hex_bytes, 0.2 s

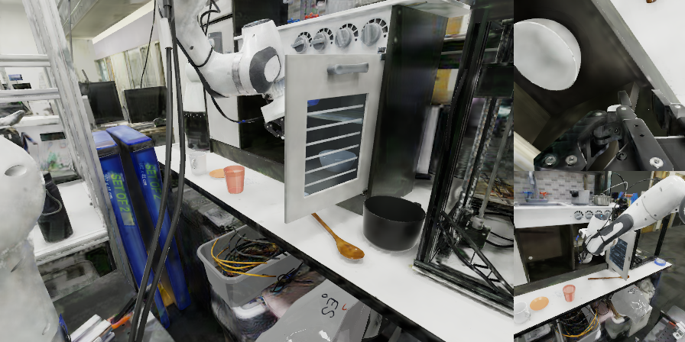R 106 191 789, 30 88 37, -95 33 0, 27. Camera 384, -1 35 94, 100 3 0

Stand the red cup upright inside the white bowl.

7AD9B77717C095D54EB34
